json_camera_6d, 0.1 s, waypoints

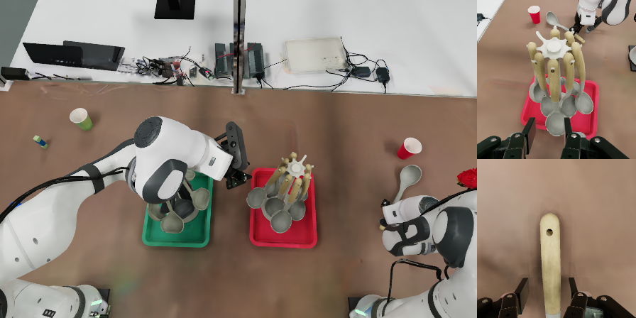R 626 219 1277, 14 20 97, -82 -52 22, 50. L 21 33 888, 57 25 78, 15 91 -39, 37. Camera 1267, 2 -42 -91
{"right": {"position": [0.626, 0.219, 1.277], "rotation": [-0.550, 0.830, -0.094, -0.824, -0.521, 0.224], "gripper": 0.050}, "left": {"position": [0.021, 0.033, 0.888], "rotation": [0.807, -0.339, -0.483, 0.147, 0.908, -0.392], "gripper": 0.037}}

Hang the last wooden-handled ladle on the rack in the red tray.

{"right": {"position": [0.625, 0.216, 1.282], "rotation": [-0.558, 0.825, -0.088, -0.817, -0.528, 0.232], "gripper": 0.050}, "left": {"position": [0.021, 0.033, 0.889], "rotation": [0.807, -0.339, -0.483, 0.144, 0.907, -0.395], "gripper": 0.037}}
